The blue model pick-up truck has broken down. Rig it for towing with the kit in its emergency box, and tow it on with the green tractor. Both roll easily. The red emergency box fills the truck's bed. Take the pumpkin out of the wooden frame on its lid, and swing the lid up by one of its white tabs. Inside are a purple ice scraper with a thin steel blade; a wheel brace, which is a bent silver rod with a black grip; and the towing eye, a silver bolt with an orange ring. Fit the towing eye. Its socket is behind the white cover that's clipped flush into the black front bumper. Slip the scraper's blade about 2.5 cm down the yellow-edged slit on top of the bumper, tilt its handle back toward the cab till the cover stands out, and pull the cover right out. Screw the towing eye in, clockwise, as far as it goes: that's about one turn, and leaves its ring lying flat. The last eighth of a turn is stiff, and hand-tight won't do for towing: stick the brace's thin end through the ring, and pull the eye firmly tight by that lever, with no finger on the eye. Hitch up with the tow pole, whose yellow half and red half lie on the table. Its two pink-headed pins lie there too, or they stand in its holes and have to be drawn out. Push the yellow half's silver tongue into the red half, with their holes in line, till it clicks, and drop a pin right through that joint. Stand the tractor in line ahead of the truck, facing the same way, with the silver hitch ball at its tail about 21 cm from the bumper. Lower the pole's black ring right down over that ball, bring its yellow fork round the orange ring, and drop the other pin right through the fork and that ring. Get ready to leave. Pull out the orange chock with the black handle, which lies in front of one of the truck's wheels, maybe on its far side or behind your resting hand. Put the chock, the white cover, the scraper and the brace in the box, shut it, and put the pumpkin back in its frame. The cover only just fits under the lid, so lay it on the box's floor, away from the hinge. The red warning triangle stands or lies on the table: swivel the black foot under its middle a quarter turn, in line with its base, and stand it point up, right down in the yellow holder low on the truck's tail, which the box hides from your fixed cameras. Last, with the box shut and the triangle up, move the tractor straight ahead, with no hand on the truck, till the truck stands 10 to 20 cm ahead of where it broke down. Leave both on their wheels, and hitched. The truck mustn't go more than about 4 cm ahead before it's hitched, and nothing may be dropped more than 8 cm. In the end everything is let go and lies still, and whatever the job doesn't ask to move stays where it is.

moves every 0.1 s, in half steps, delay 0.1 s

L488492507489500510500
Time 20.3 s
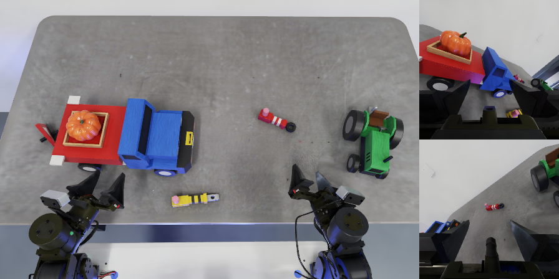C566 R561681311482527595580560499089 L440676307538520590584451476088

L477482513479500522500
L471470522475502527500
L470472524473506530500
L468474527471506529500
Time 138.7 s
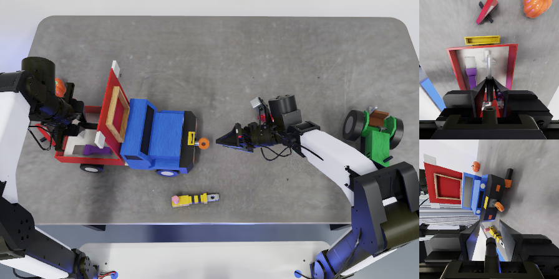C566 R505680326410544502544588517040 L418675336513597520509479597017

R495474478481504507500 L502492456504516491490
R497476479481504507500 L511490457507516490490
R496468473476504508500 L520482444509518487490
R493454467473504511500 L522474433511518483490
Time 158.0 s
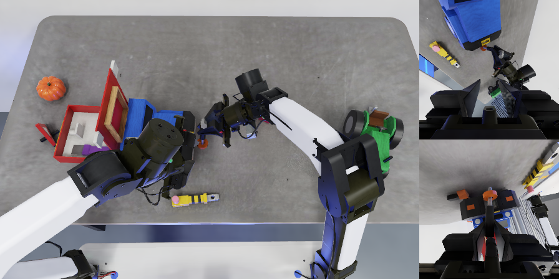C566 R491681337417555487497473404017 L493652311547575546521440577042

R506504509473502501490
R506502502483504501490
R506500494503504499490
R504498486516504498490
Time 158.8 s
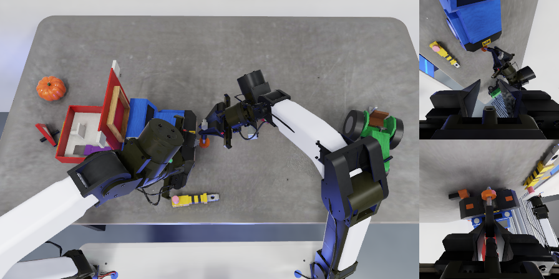C566 R492680336417555492496479402017 L493652311547575546521440577042

R500502486521502497490
R499500487520502499490
R500500493511500498490
hold
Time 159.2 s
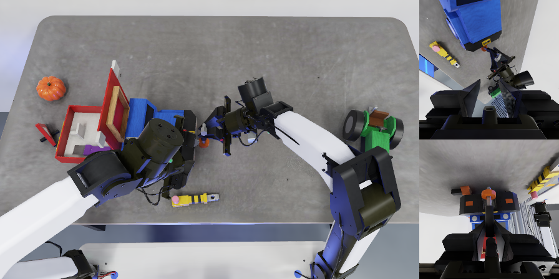C566 R491680335417556500495493400017 L493652311547575546521440577042

R501504496
R501504496
R502502497
R501502498
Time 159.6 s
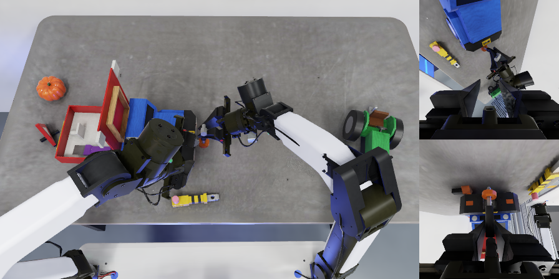C566 R491680335418557500495494400017 L493652311547575546521440577042

hold
hold
hold
R500486500 L472490503496498488500
R501470503 L445480507492496476500
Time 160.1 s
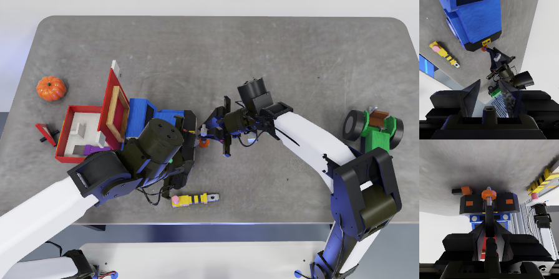C566 R491680334418557500495494400017 L492652311548575546520440577042

R501470503 L452482504494496477500
R502456504 L472480474490500475500
R502438504501498503490 L478472450486502467500
R509438479508496510490 L484476451483500467500
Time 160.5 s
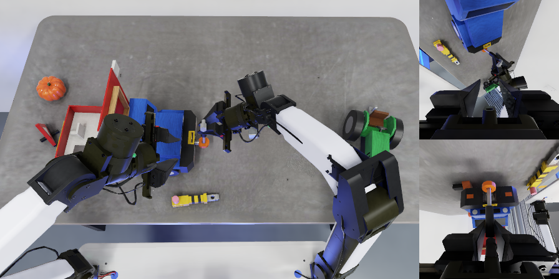C566 R491673335418558500495493400017 L483647309558568545508441580042

R514450449511492517490 L495490461484502473500
R517458437515492522490 L499498466485502476500
R509468461512494518490 L501494477490500482500
R498464463511494519490 L503496485490502482500
